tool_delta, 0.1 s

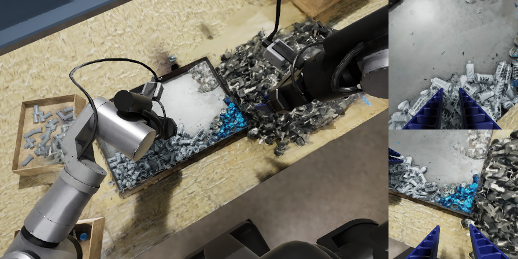R 169 554 239, -46 88 15, 67 23 70, 40. L -83 684 217, 19 92 35, 97 -13 -21, 23. Camera 757, 1 96 29, 100 -1 0

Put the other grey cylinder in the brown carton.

R500500500500500500501 L520538512500504501501
